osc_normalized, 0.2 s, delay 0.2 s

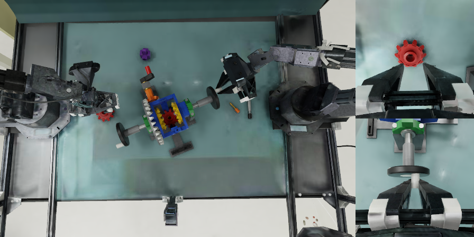R 47 -166 122, -22 56 -80, 93 37 0, 12. L -5 243 60, -1 0 -100, 16 -99 0, 34. Camera -161 -10 797, 16 -2 -99, -2 -100 2

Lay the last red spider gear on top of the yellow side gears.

[0.000, 0.000, 0.000, 0.000, 0.000, 0.000, 0.67, 0.004, 0.001, -0.031, 0.000, 0.000, 0.000, -0.16]
